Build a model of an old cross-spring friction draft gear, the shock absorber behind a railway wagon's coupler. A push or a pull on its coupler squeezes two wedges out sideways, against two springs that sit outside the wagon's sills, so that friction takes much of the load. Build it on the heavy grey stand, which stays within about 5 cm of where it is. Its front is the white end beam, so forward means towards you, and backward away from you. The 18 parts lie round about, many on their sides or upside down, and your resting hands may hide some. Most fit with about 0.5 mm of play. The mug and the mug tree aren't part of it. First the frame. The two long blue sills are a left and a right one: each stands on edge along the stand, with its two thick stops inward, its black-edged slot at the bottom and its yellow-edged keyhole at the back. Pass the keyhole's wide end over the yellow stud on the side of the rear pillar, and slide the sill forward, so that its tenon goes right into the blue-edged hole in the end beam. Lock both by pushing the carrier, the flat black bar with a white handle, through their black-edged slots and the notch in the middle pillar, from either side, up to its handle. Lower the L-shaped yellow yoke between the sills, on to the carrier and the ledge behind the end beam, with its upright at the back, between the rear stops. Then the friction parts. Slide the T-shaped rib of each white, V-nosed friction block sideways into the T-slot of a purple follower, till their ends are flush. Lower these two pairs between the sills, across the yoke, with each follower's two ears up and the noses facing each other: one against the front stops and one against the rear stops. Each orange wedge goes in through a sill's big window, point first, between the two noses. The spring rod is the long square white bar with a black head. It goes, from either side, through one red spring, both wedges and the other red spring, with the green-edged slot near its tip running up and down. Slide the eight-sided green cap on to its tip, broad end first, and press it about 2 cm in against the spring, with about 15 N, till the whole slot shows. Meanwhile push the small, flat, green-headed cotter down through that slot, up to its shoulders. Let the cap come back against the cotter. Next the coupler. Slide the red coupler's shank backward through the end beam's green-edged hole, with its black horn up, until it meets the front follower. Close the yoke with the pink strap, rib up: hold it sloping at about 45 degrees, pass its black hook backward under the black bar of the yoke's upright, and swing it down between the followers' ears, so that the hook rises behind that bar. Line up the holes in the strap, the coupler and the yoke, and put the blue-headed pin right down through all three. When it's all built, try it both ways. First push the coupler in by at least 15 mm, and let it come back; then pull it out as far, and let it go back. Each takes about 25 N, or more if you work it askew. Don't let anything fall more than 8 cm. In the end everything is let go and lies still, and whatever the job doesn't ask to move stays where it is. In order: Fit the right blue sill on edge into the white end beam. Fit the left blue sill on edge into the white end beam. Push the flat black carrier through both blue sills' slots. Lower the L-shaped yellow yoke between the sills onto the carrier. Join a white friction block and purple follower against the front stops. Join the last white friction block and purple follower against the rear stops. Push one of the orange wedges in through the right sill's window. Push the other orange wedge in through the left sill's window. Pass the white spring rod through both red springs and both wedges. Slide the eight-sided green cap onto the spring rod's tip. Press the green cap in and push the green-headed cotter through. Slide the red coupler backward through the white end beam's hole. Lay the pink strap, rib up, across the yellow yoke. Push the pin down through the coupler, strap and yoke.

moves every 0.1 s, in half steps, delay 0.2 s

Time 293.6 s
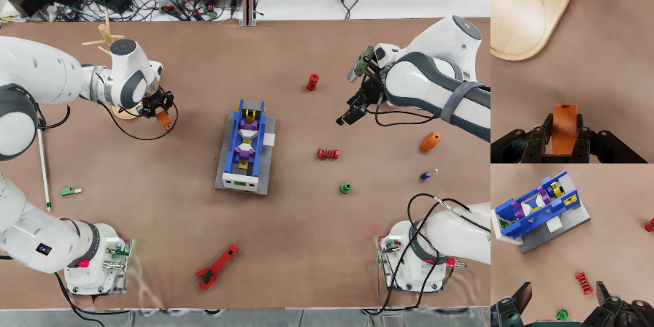C570 R566688362461592500553523582084e631589255 L420739390502600499585499552033e387596307

R360450527439554522500 L623390473502500467490
R358452533432556522500 L641402469502502460490
R358452533429554521500 L648410467503502458490
R355450534427552518500 L647414471504502455490
